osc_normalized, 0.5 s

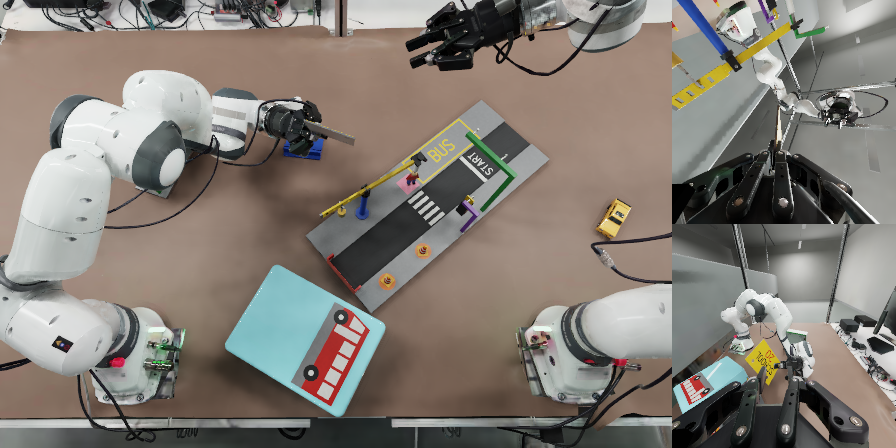R 463 -121 462, -12 90 -41, 99 12 -2, 34. L 412 58 281, -55 -65 53, 83 -35 43, 3. Camera -80 21 1045, 34 1 -94, 0 -100 -1

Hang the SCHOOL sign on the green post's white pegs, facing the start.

[0.089, 0.097, 0.135, 0.147, 0.073, -0.075, 0.20, 0.310, -0.070, 0.138, 0.184, 0.316, 0.074, 1.00]
